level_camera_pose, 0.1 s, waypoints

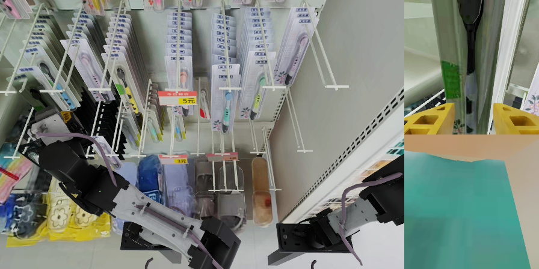R 594 582 412, 2 56 83, 100 2 -4, 94. L -350 554 357, -50 3 86, 86 -4 51, 30. Camera 1371, -2 87 49, 100 2 0
R649646353502556583600502496094 L412638339450503586586496551030

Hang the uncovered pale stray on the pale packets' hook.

R649645353502556583600502496094 L415638338459502591591497541031
